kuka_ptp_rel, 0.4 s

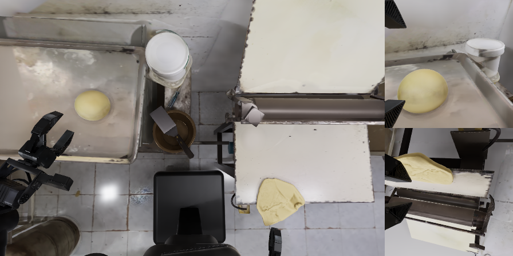R joints -94 -169 179 -104 72 11 -69, -24 -341 70, 97 -19 -14, 16 11 98, 32. L joints 60 51 59 -126 -19 -19 -27, 404 397 261, 84 -31 -46, -43 16 -89, 103. Camera 302 7 931, 11 -2 -99, 0 -100 2

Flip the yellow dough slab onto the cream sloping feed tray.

R: PTP_REL {A1 -9.29, A2 -5.76, A3 -0.71, A4 13.28, A5 -3.68, A6 -8.78, A7 -9.49}
R: GRIP(31.6)
L: GRIP(102.6)
